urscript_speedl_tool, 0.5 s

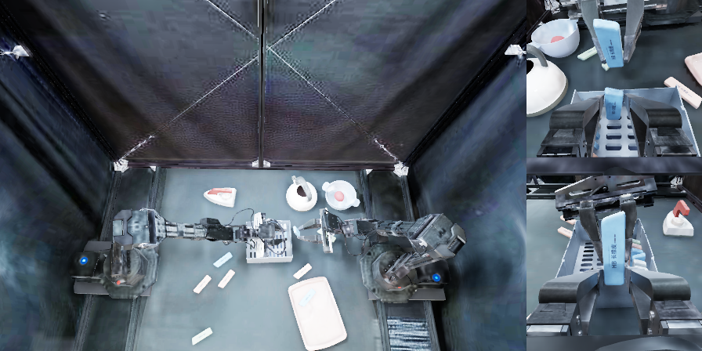R 142 1138 325, -95 31 -1, -1 1 100, 20. L 85 1160 324, 88 46 11, 6 12 -99, 20. Camera 1252, 1 90 44, 100 -1 0

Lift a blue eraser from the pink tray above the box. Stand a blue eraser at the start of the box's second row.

speedl(in_tool([0.000, 0.000, 0.000, 0.00, 0.00, 0.00]), a=5) # right
rq_move(255) # right
speedl(in_tool([-0.001, 0.000, 0.000, 0.00, 0.00, 0.00]), a=5) # left
rq_move(255) # left
